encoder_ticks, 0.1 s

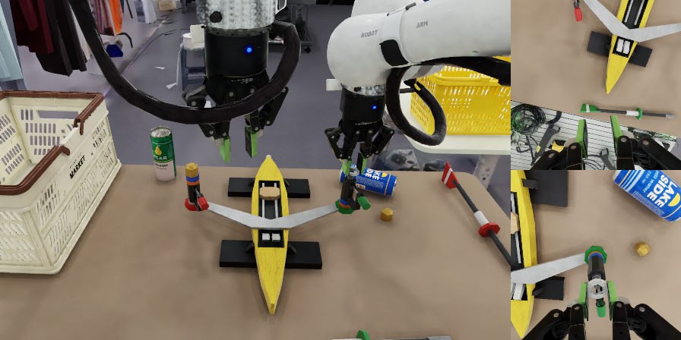R joints 13 10 7 -106 -2 117 12, 570 -201 152, 0 -1 -100, 18 -98 1, 26. L joints -35 -5 -11 -102 0 98 -68, 371 22 307, 0 0 -100, 40 -92 0, 31. Camera -93 -8 585, 83 1 -56, 2 -100 2
2200,2161,2126,840,2027,3374,2183,26,1650,1989,1926,891,2047,3159,1274,31

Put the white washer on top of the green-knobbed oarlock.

2193,2165,2133,840,2027,3375,2074,0,1650,1989,1926,891,2047,3159,1274,31
